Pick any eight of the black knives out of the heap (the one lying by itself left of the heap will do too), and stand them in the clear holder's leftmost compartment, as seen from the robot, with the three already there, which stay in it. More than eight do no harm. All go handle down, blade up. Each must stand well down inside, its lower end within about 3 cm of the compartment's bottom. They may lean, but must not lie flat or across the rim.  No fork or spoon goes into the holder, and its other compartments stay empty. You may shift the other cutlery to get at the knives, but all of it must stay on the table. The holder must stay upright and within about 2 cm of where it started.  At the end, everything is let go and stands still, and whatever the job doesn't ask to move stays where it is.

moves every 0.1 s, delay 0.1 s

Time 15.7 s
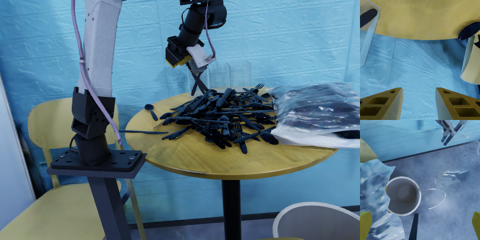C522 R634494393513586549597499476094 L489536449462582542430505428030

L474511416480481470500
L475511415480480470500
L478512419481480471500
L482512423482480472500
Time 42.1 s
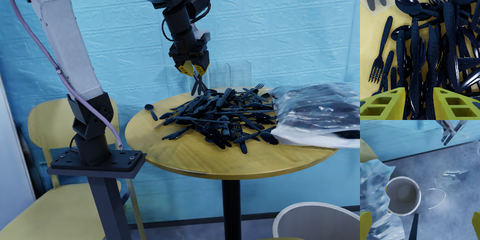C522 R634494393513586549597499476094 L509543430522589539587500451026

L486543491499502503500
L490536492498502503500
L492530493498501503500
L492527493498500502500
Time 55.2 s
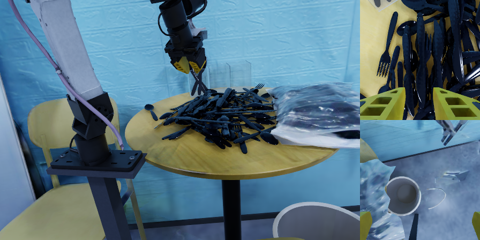C522 R634494393513586549597499476094 L507538430520591536587501450026

hold
L500512498501500499500
L500524497502501499500
L495542492503501499500
L488554484502501501500
L486550484
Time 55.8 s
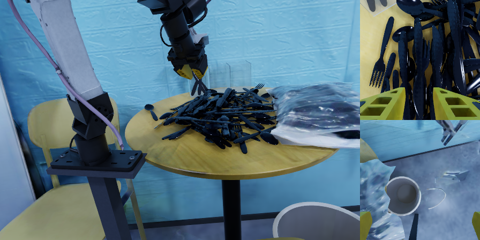C522 R634494393513586549597499476094 L507550430523589539587499450026

L489539487
L493528491
L493526492
L492525492499500503500
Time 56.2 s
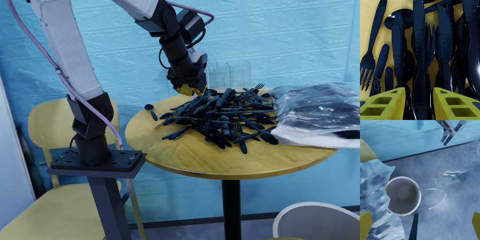C522 R634494393513586549597499476094 L507557429525588540586499449026

L492523492499500503500
L492517492499500503500
L492514492499500503500
L493512493499500503500
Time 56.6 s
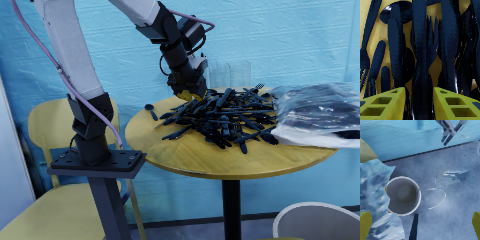C522 R634494393513586549597499476094 L506559429525588540586499449026

L493511493
L493511493
L493510493
L493510493
L493510493
L493510493
L493510493
L495508495
L498504497
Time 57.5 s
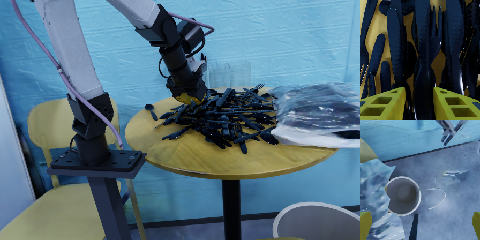C522 R634494393513586549597499476094 L505562427523589539586500449026

hold
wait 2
L499501499501499500495
L499501499501499500495
L499500500501500500494
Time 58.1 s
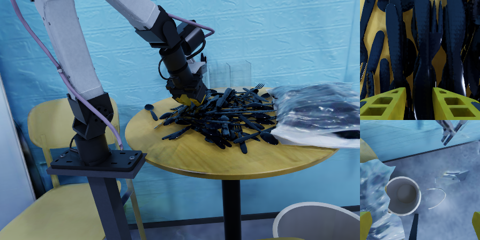C522 R634494393513586549597499476094 L505562427523589540586501449022

L499499500500500500494
L499500500500500500494
L499499500500499500494
L499499500500499500494
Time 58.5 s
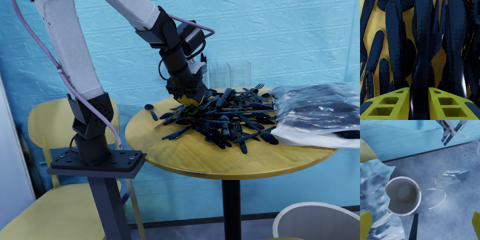C522 R634494393513586549597499476094 L505562427523589540586501449015

L499500500500500500495
L499499500500500500495
L499500500500500500507
L499494500
